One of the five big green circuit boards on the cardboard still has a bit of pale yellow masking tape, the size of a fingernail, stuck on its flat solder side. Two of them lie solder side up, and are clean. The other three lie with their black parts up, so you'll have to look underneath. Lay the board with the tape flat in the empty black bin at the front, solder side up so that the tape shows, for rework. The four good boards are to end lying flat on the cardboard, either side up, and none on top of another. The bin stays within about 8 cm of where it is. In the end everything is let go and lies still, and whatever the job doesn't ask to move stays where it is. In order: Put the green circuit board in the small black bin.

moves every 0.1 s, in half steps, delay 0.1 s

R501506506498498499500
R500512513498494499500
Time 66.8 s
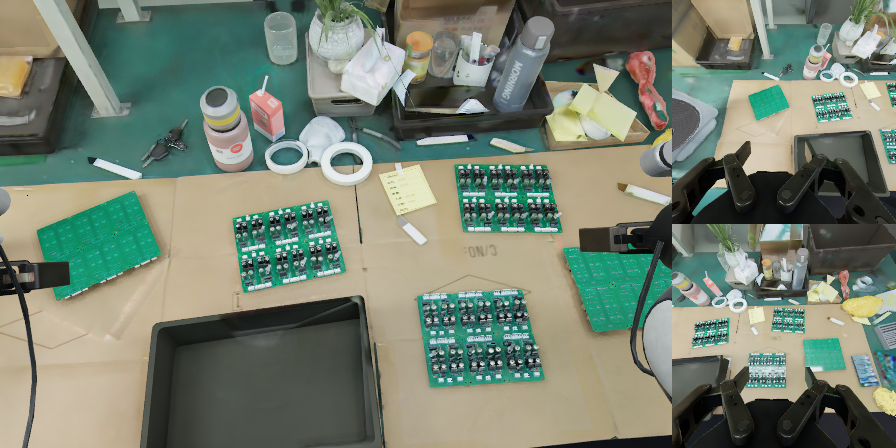C561 R588647328497588547600500506087e580599177 L408648314497589546600499509088e436600166

R501528531495486496500
R501542550495476493500
R502556568493468492500
R502566578492464491500
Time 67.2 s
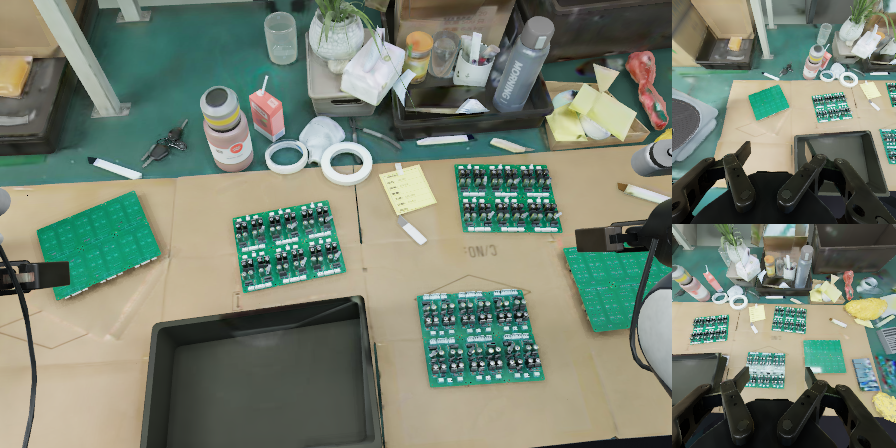C561 R588650331496589545599498512087e581596181 L408648314497589546600499509088e436600166

R503564577490466490500
R505560581490464490500
R507556585492464488500
R508550586492464488500
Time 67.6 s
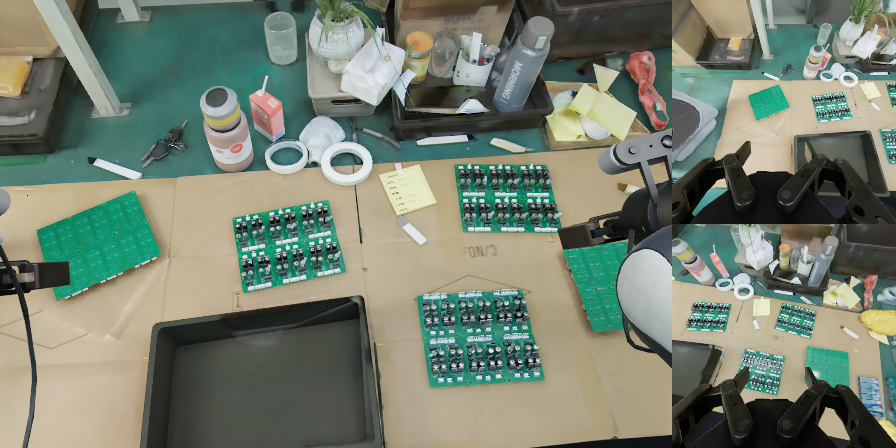C561 R588661340492591541596496529087e586585195 L408648314497589546600499509088e436600166

R508554589490464487500
R510556590490462487500
R508556589492464488500
R510558590492464488500
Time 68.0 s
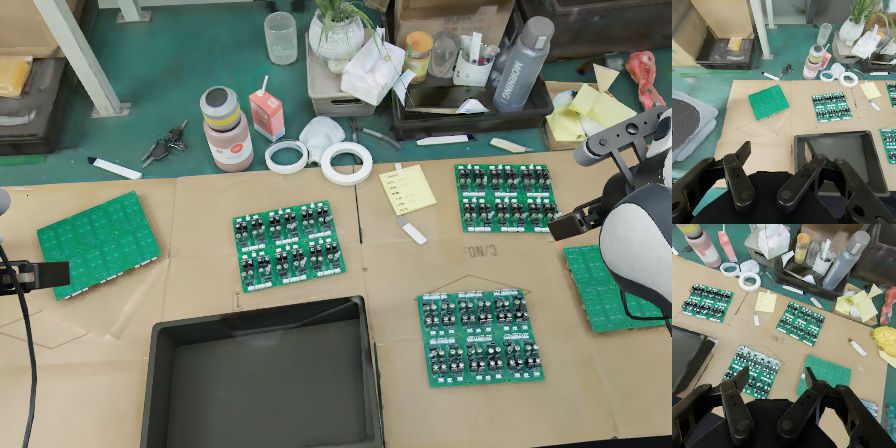C561 R588669349489593535590494543087e590577210 L408648314497589546600499509088e436600166

R507558590492464488500
R506556589493464489500
R502556591492464491500
R502558594493464492500
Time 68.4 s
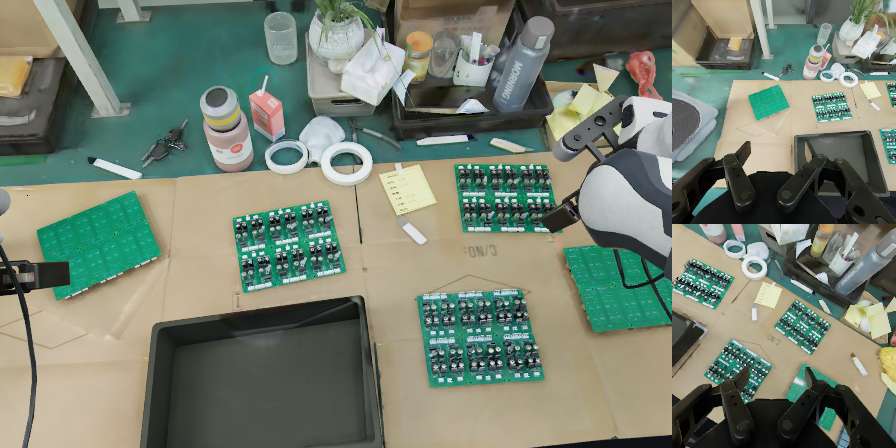C561 R590679360489595528579491561087e591572231 L408648314497589546600499509088e436600166

R500556592493466492500
R502560594495466491500
R503562595493466489500
R503560592495466491500
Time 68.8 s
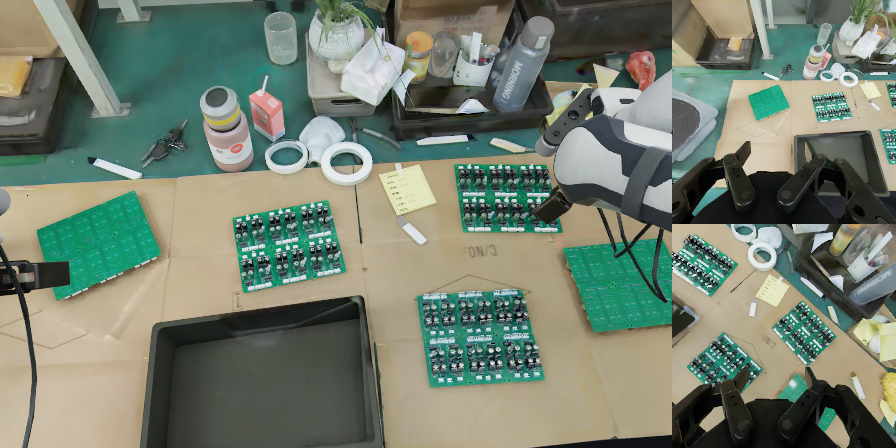C561 R590689370489597522566491574087e586572250 L408648314497589546600499509088e436600166

R503562592492466491500
R503562592492464491500
R501560588491466493500
R498560588491464493500
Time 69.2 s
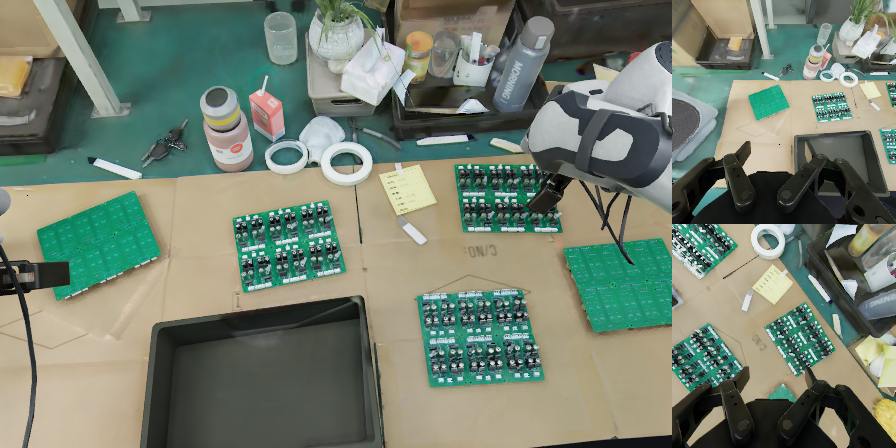C561 R591698381491598517552490585087e580576267 L408648314497589546600499509088e436600166

R496562589491464493500
R498560586489466494500
R501562585491466495500
R502562587490464497500
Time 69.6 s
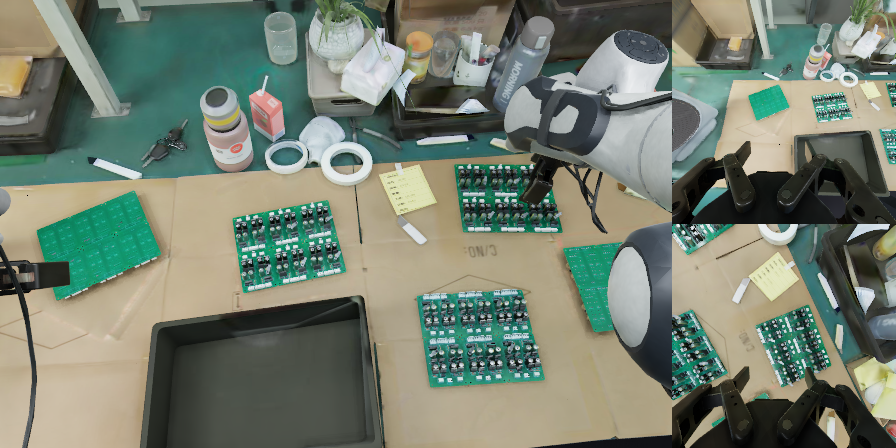C561 R591708391495599511536492593087e575584283 L408648314497589546600499509088e436600166

R502560584490466497500
R501562585490466497500
R501566585491466495500
R502562578493468497500
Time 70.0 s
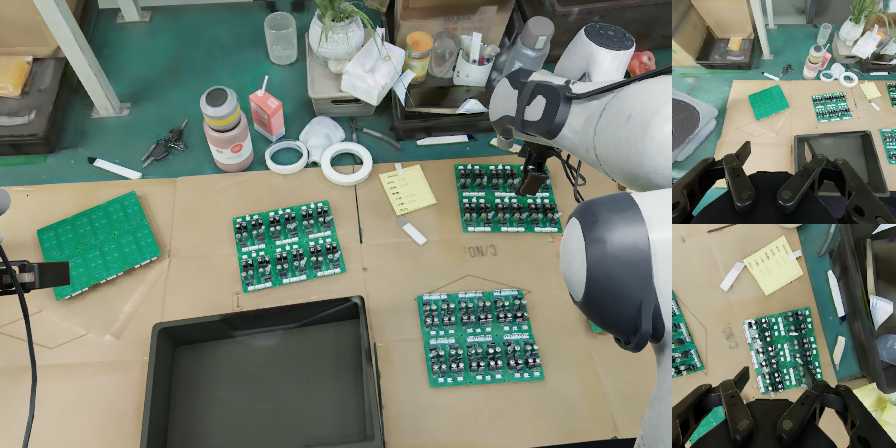C561 R592717401497600505519496598087e573594295 L408648314497589546600499509088e436600166

R502564568493474497500
R503560557493478497500
R505552545494482498500
R505538535496484499500
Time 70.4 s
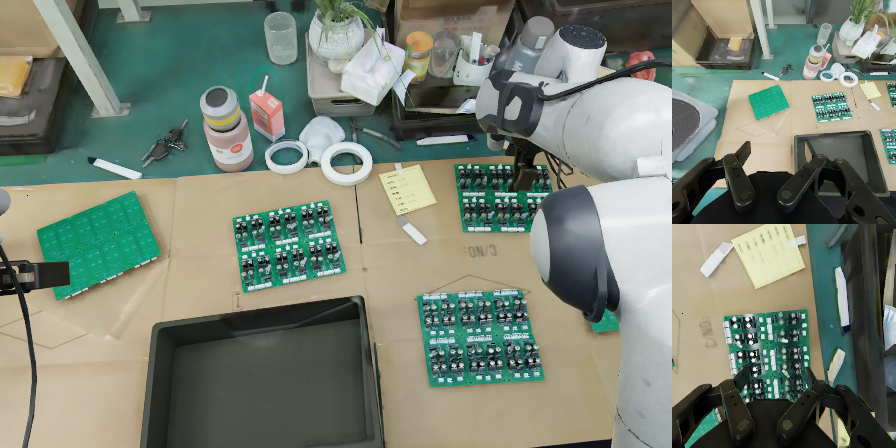C561 R591728409499600502508498600087e573605305 L408648314497589546600499509088e436600166

R506530528496488499500
R505522519497490500500
R506518515498492499500
R504516511498494499500
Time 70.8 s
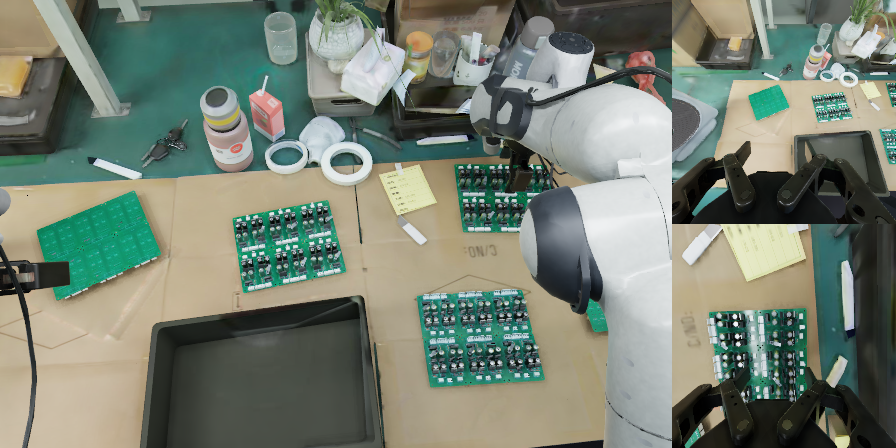C561 R591734412500600500504500600087e573611309 L408648314497589546600499509088e436600166

R504516511498494499500
R503510512
R506512512
R506512512
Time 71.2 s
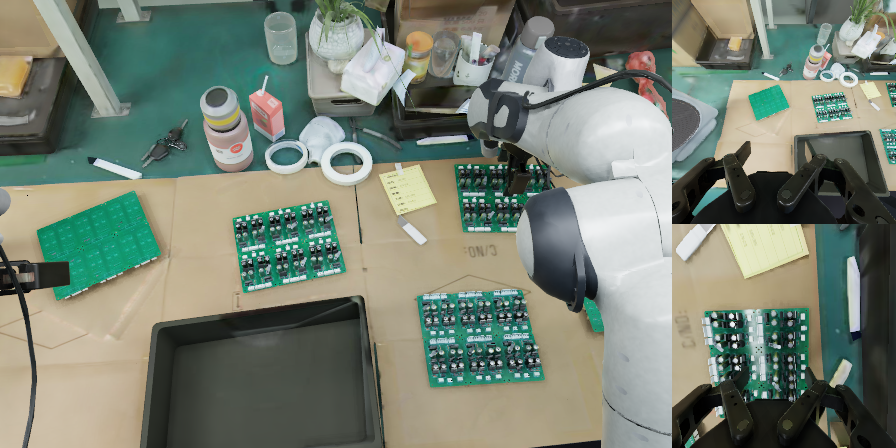C561 R591736412500600500503500600087e573613310 L408648314497589546600499509088e436600166

R507510511
R506506512
R506502512
R504498514
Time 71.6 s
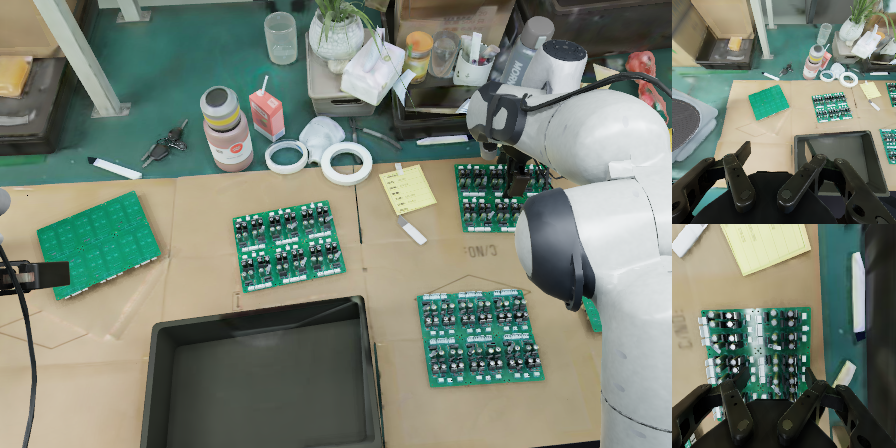C561 R591738412500600499503501600087e573614310 L408648314497589546600499509088e436600166

R504496514
R506496512
R506498512
R506498512
R506498512
R506498512
R506498512
R506498512
R505498509
R505500507
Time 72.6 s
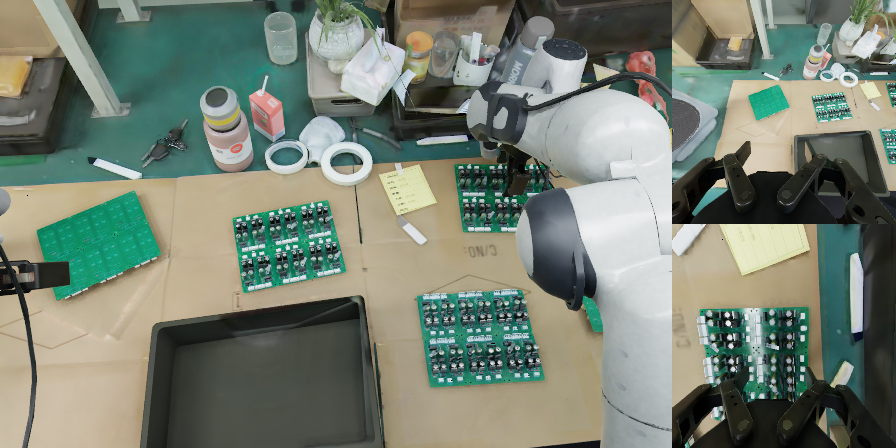C561 R592738413500600499502501600087e574614311 L408648314497589546600499509088e436600166

R502500504
hold
hold
hold
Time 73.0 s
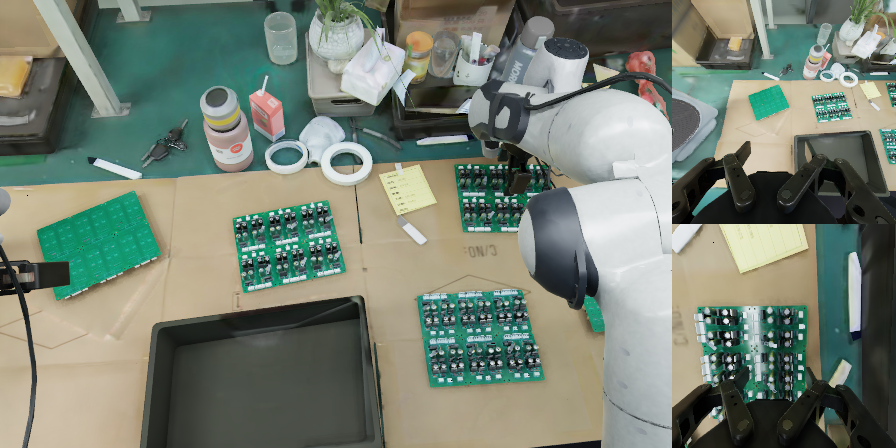C561 R592738414500600500501500600087e574615311 L408648314497589546600499509088e436600166

hold
hold
R502498501
R502496504
R503494505
R505492507
R505494504
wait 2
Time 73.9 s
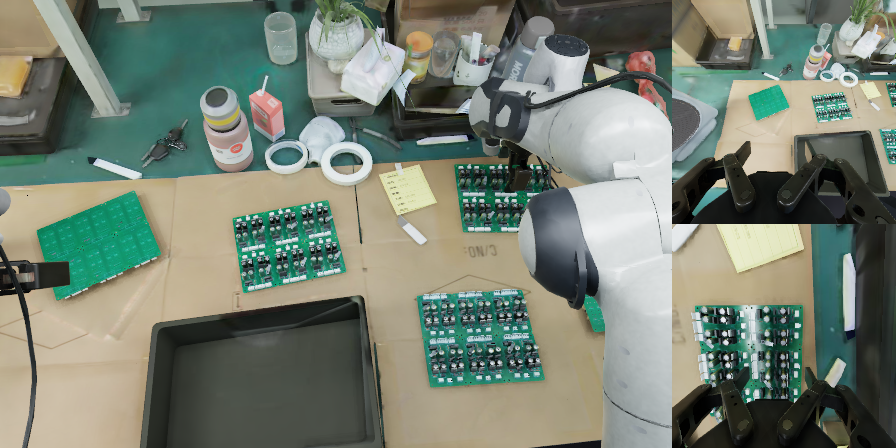C561 R593737415500600501501499600087e574615311 L408648314497589546600499509088e436600166

R498500496
R498500496
hold
hold
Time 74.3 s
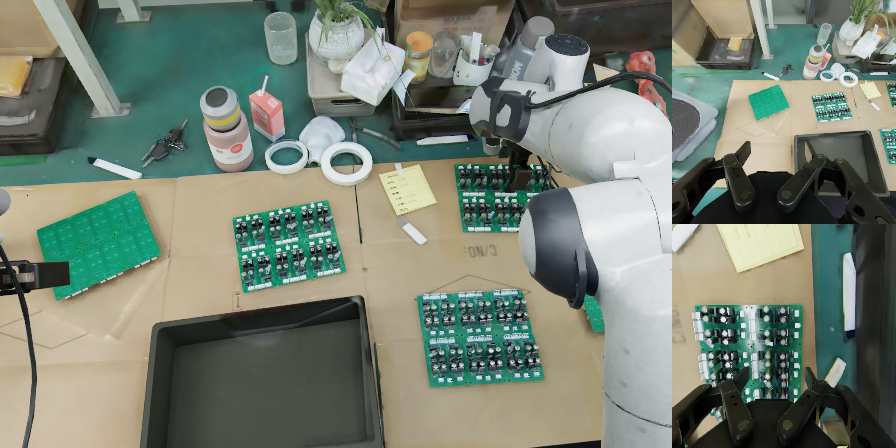C561 R593737415500600500501500600087e575615311 L408648314497589546600499509088e436600166

hold
R500498497499502502460
R500498497500502500460
R500498500500502500460
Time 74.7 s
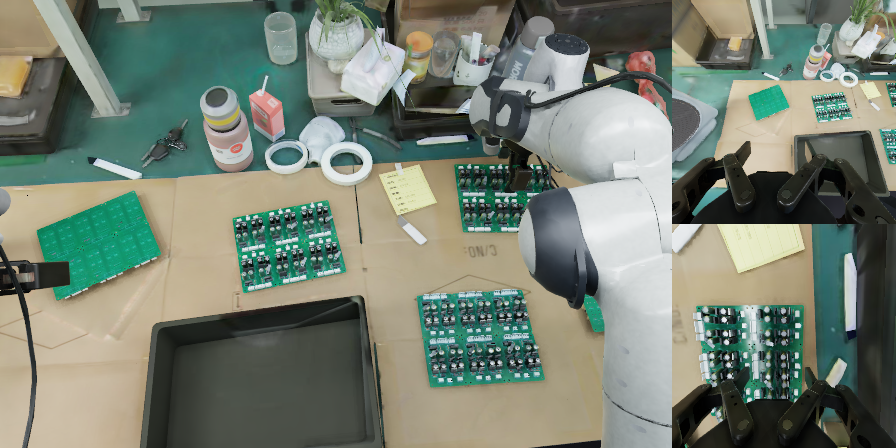C561 R593737415500600500501500600080e575615311 L408648314497589546600499509088e436600166

R498500499500502500460
R498500499500502500460
R500500500500502500460
R500500500500502500460
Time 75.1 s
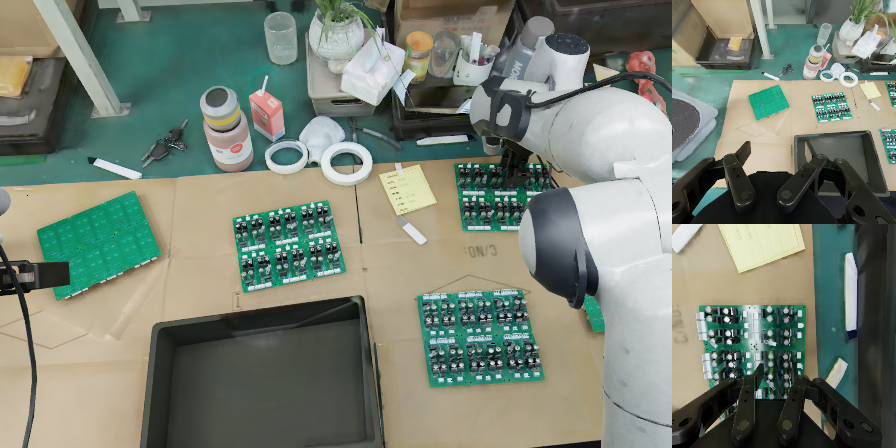C561 R593737415500600499501501600048e575615311 L408648314497589546600499509088e436600166

R500500500500502500460
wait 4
R500492500
R497486500
R487466494499502507490
R475444490500500513490
R448418479500500526490
R423394469500500538490
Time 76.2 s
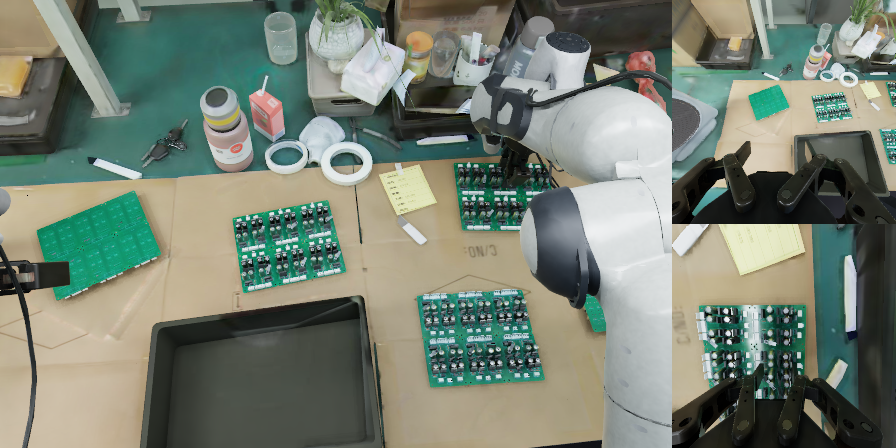C561 R592736415499600499501501600048e575614311 L408648314497589546600499509088e436600166

R395382455500498551490
R379378439501498560490
R371384427501496562490
R366392421501496562490
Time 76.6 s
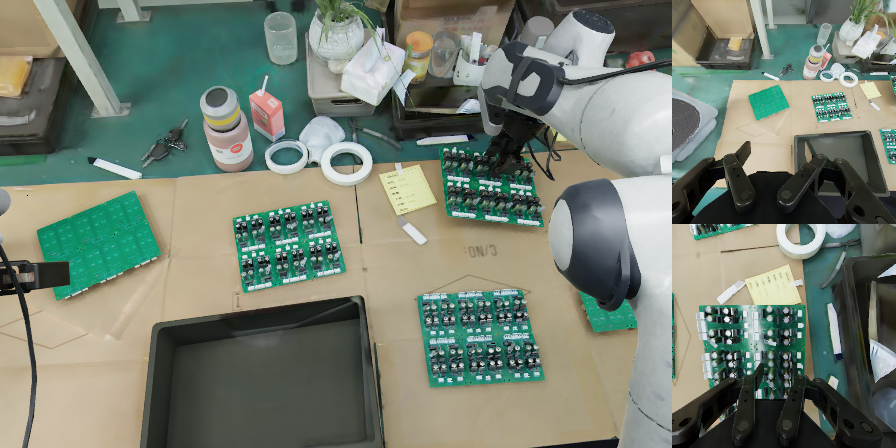C561 R581724413481598498501502600048e579608307 L408648314497589546600499509088e436600166

R376406424500496554490
R387418430501498547490
R398428436501500544490
R425446450502500532490
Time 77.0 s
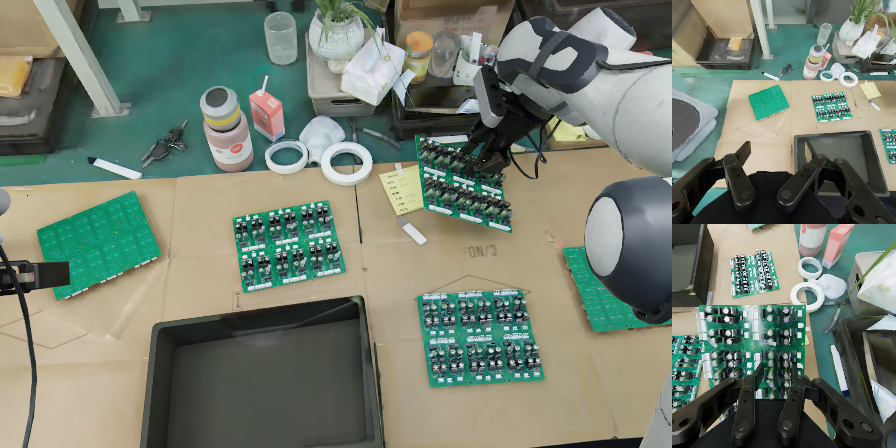C561 R562711405454589496498503600048e583599301 L408648314497589546600499509088e436600166

R429448451502500532490
R425444450502500535490
R412438447502500540490
R429444454502502532490
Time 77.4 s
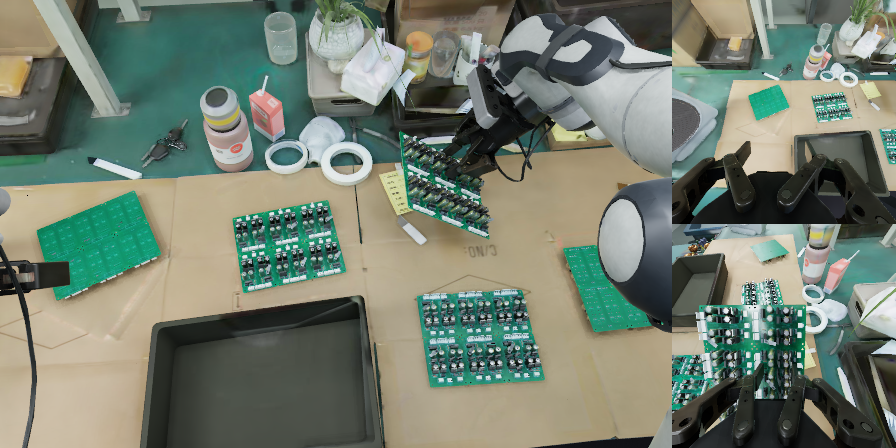C561 R552706400442581495497504600048e583596298 L408648314497589546600499509088e436600166

R428444453502502532490
R422442450502502535490
R413438446502502540490
R432448453502502530490
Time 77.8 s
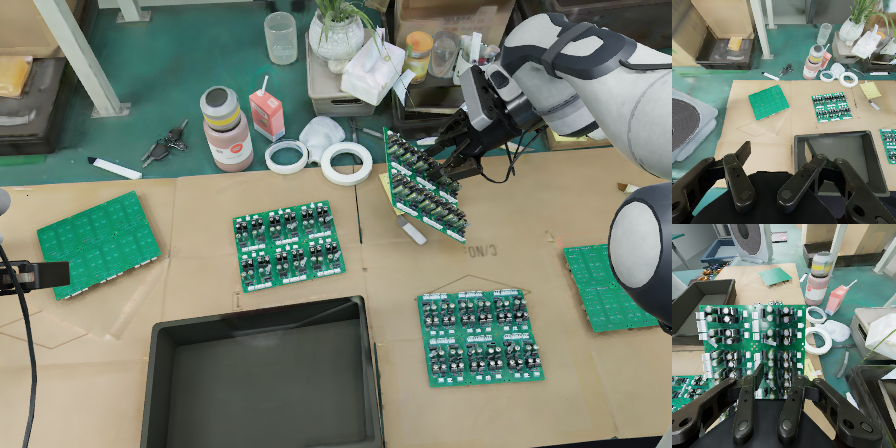C561 R543702397432573494496503600048e584595296 L408648314497589546600499509088e436600166

R432450453502502530490
R425448453502504532490
R412442447502504540490
R432452453501504531490
